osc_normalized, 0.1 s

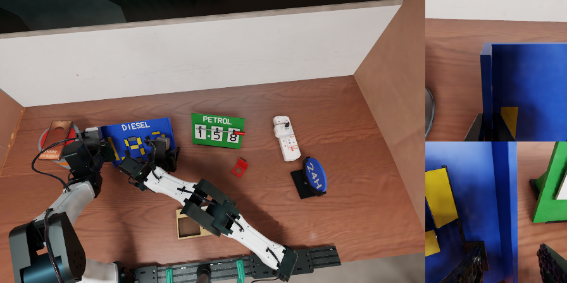R 433 85 69, 79 -41 -45, -35 -91 21, 42. L 468 331 126, 87 4 -50, 4 -100 0, 5. Camera 49 -50 878, 45 -3 -89, -10 -99 -2

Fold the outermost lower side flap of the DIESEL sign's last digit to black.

[-0.014, 0.005, 0.015, 0.004, -0.003, 0.000, 0.14, 0.000, 0.002, 0.000, 0.000, 0.000, 0.000, 0.92]
